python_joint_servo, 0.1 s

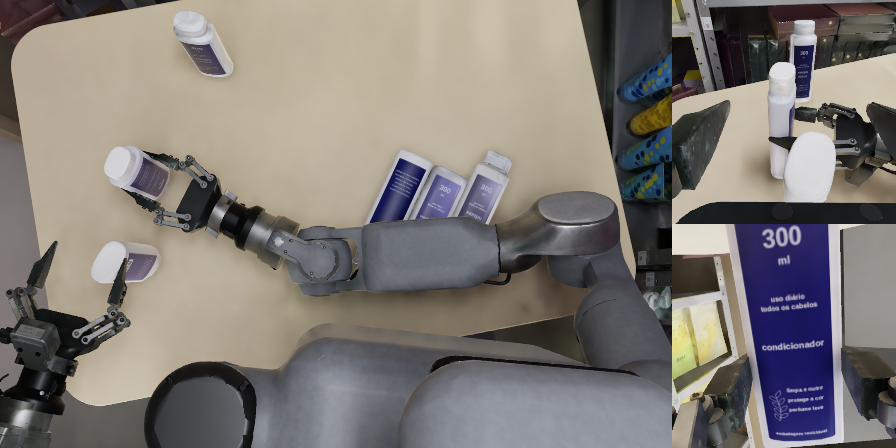R joints -21 89 -73 89 -141 -9 -29, 257 416 102, 34 94 -1, -94 34 0, 58. L joints 160 -87 -89 -128 -65 -24 51, 135 420 234, 96 -12 -26, -12 -99 0, 88. Camera 146 117 1045, 7 0 -100, 11 -99 0
right.servo_j([-0.362, 1.551, -1.269, 1.547, -2.469, -0.160, -0.511])
right.gripper.move(0.058)
left.servo_j([2.786, -1.514, -1.549, -2.236, -1.126, -0.416, 0.883])
left.gripper.move(0.088)

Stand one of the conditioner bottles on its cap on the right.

right.servo_j([-0.344, 1.542, -1.254, 1.597, -2.451, -0.126, -0.522])
right.gripper.move(0.016)
